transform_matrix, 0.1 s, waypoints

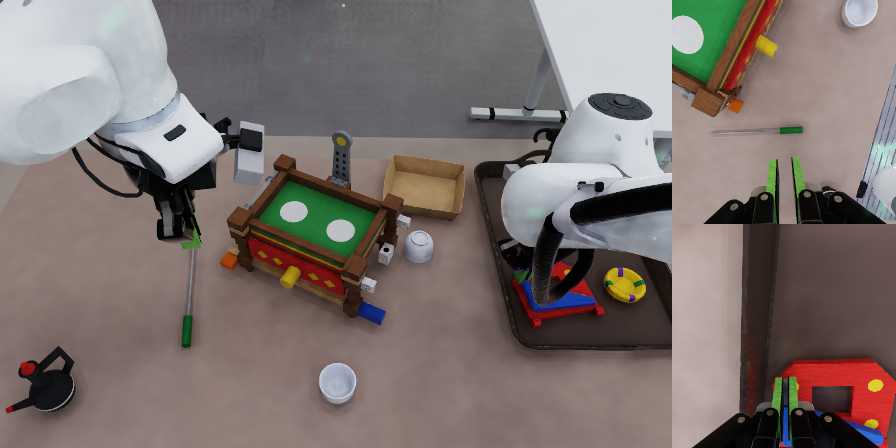R 489 -347 32, -2 4 -100, 18 -98 -4, 7. L 404 146 228, 0 -2 -100, -99 -17 0, 16. Camera 12 -52 743, 63 2 -78, 3 -100 0
right matrix: 0.983 0.182 -0.021 0.489 0.183 -0.982 0.037 -0.347 -0.014 -0.041 -0.999 0.032; gripper: 0.007
left matrix: 0.166 -0.986 0.001 0.404 -0.986 -0.166 -0.019 0.146 0.019 0.003 -1.000 0.228; gripper: 0.016

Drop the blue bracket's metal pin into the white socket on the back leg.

right matrix: 0.992 0.025 -0.125 0.485 0.041 -0.991 0.131 -0.322 -0.121 -0.135 -0.983 0.072; gripper: 0.000
left matrix: -0.016 -0.999 -0.032 0.406 -0.994 0.019 -0.111 0.104 0.111 0.030 -0.993 0.264; gripper: 0.030
